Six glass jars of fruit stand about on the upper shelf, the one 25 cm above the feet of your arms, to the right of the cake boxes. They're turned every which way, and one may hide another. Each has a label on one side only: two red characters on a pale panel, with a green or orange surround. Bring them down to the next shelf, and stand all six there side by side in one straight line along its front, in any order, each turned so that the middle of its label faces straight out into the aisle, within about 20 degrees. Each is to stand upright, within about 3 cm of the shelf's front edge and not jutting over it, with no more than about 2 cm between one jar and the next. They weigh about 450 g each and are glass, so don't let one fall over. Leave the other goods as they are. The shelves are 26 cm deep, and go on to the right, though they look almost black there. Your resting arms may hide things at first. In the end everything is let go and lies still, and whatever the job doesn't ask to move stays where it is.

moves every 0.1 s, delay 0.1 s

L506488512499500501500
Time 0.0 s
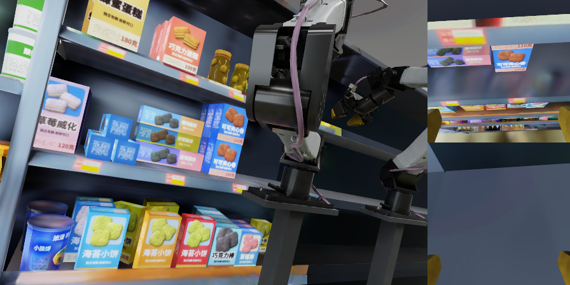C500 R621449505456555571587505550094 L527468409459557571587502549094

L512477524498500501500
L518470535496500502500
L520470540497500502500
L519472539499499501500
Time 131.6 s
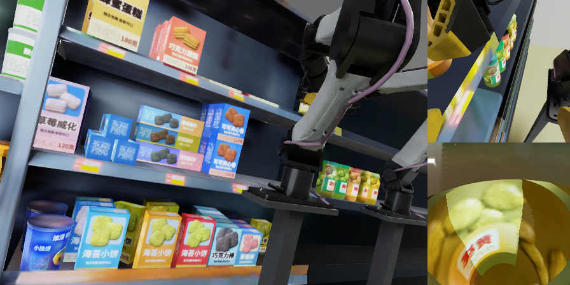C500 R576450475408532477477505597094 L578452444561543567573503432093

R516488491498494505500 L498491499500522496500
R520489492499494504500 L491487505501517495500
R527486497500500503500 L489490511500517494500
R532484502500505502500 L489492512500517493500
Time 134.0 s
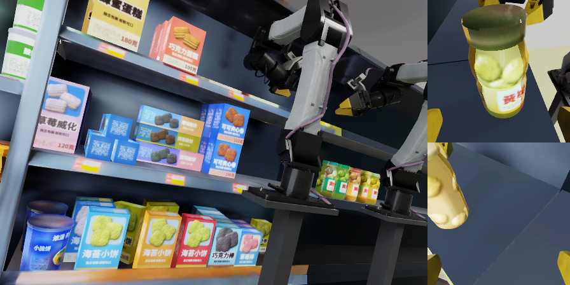C500 R609443489412542521525505597094 L564442472583535542543505410093

R499494497 L508502493494502493500
R499494497 L508502493494502493500
R499494498 L507502493495502494500
R499496498 L506501495496501495500
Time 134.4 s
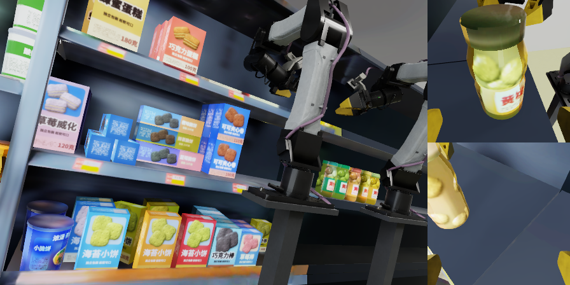C500 R609443489412542521525504597094 L564443472584534541543503410093

R499497498 L504500496497501497500
R499498498 L502499498
R498498498 L501498499
R498498499
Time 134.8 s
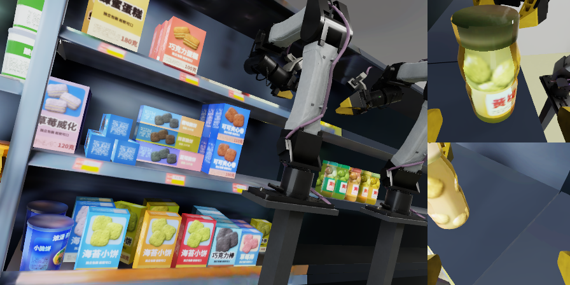C500 R609442489412542521525504597094 L566443470586532539542498409093

R499498499
hold
hold
L499499501
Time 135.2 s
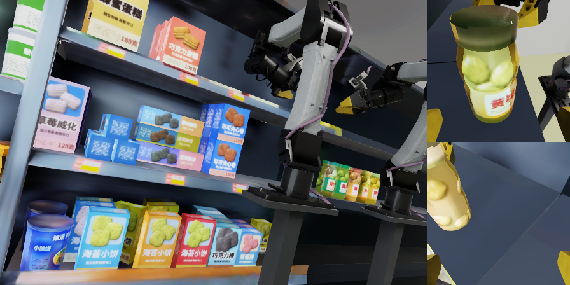C500 R609442488411541521524503597094 L566443470586532539542498409093

hold
hold
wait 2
L506505512
L512509523499501500500
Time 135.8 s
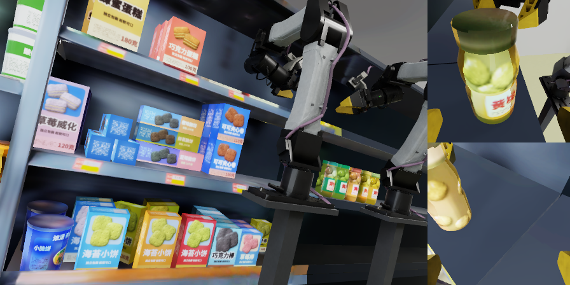C500 R609442488411541521524503597094 L566443470586532539542498409093

L521509525500501501500
L523510524500500501500
L521510519
L517506515501497502500
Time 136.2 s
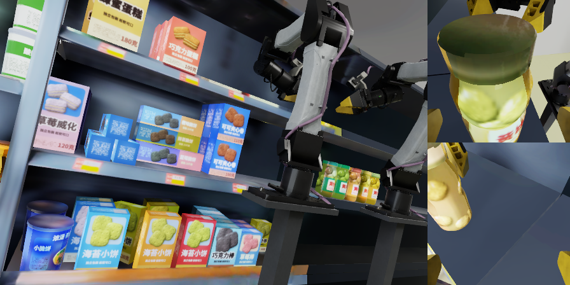C500 R609442488411541521524504597094 L575445476589531534537496407093

L511502510502496502500
L507500507502496502500
L502501505501496502460
L500502504501497503460
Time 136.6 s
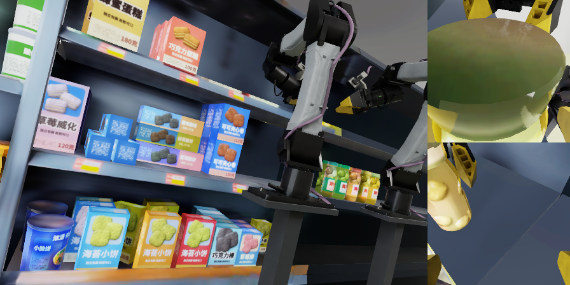C500 R609442488411541521524504597094 L579445477589531534537496407084

L498503503501497503470
L498503502501498502484
L498503502501498502484
L498503502501498502484
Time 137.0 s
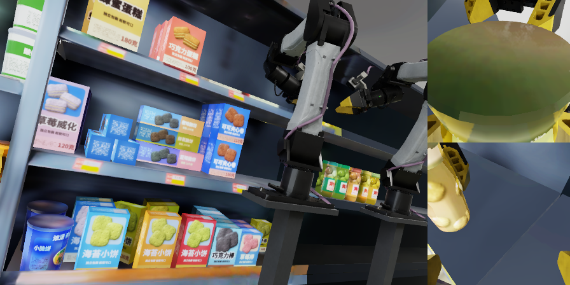C500 R609442488411541520524504597094 L579445478589531535538497407062

L498492502501498502490
L498480502
L498480502
L499481501
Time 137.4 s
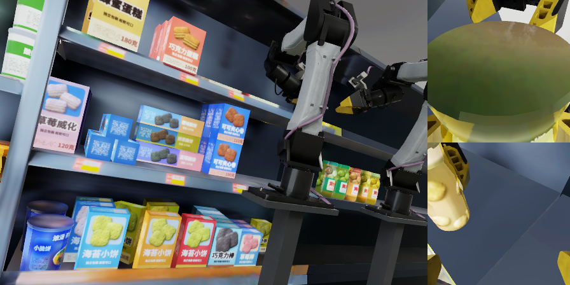C500 R609442488411541520524504597094 L578444478586535537540496409062

L501484500503501498490
L502485500503502497490
L502483501505503497490
L503482501505503496490
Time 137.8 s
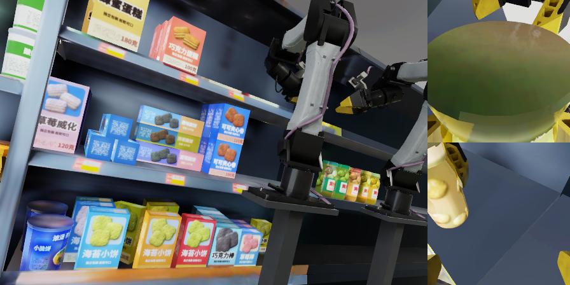C500 R609442488411541520524504597094 L578445478585537537542495409062

L503483500506503496490
L503486499505503496490
L503489499504503497490
L502490499504502497490
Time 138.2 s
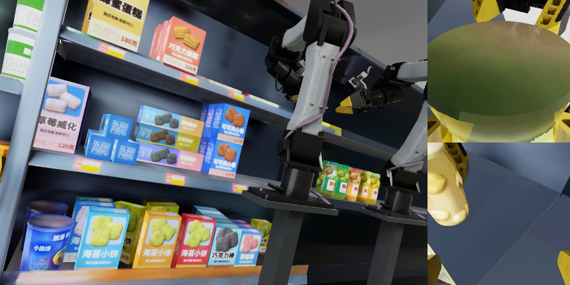C500 R609442488411541520524504597094 L578442478586535537541496409062

L501493499503502498490
L500498500
hold
hold
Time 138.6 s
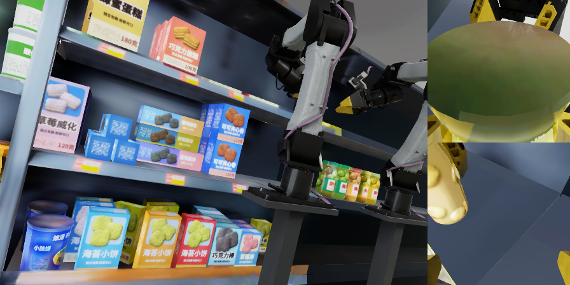C500 R609442488411541520524504597094 L579440478588532536539497408062

hold
hold
L505501496499495502490
L510501492498490502490
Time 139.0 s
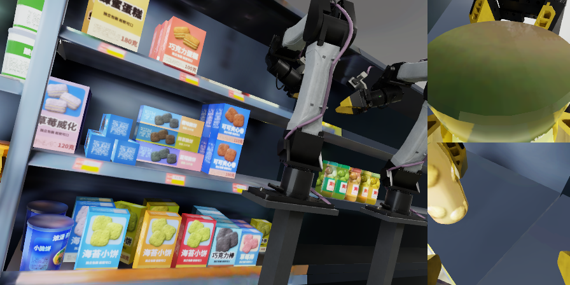C500 R609442488411541520524504597094 L579440478588532536539498408062

L518499481499485503490
L524494474501481503490
L517490483503482503490
L514491489505479501490
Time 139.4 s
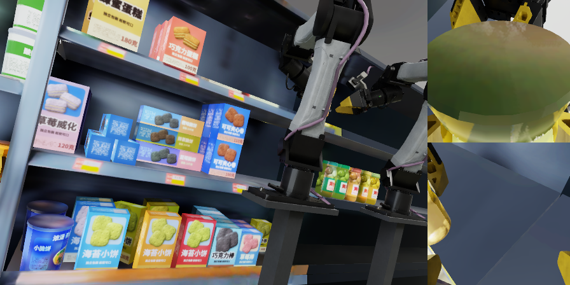C500 R609442488411541521524504597094 L587440468585533540544497410062

L513496495505476501490
L512506498505473500490
L511504501507473499490
L504504512510469496490
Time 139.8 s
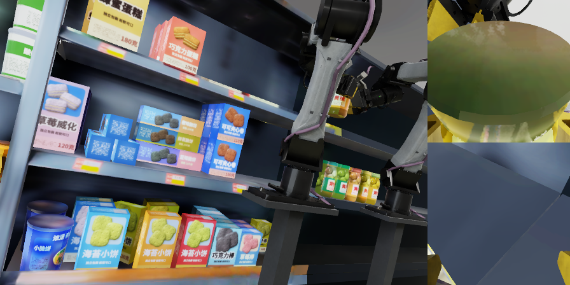C500 R609442488411541521524504597094 L597440458581533548551498414062

L501507521512465494490
L499515526512463492490
L497517529512462491490
L490505530513465490490
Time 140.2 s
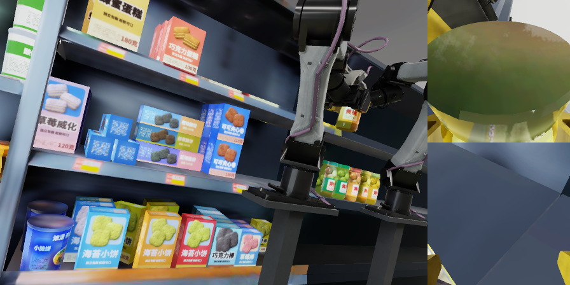C500 R609442488411541521524504597094 L604452455573534560564499423062

L487499531514465489490
L487497531515467488490
L488498530515468488490
L488507526512469488490
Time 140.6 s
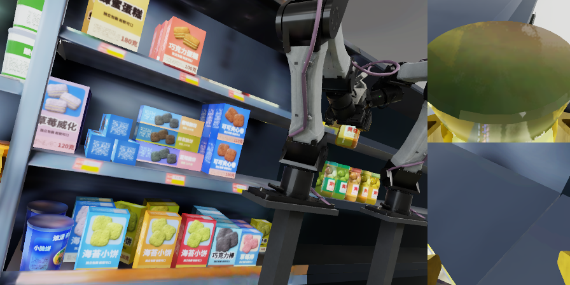C500 R609442488411541521524504597094 L607466458560534572577500436062

L485510525512468488490
L483504524513469487490
L481504524513469487490
L479503523513468487490
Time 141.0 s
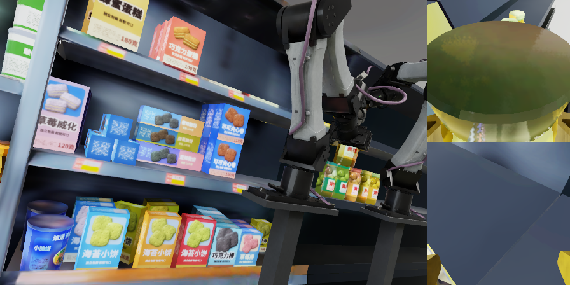C500 R609442488411541521524504597094 L609479459550536579584501446062

L478504522513468487490
L475507523512468488490
L471508525512468489490
L470500524512470489490
